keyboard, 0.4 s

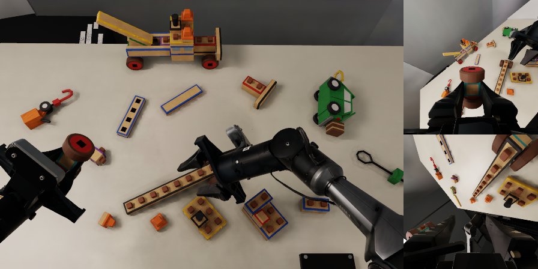R -9 691 228, -78 62 -5, 54 64 -55, 64. L -226 560 218, 32 55 77, 76 33 -56, 31. Camera 865, 1 90 43, 100 -1 0

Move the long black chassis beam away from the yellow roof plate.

R> a19 f17 w6 i21 q23 l2 L> d10 f11 w16 x13
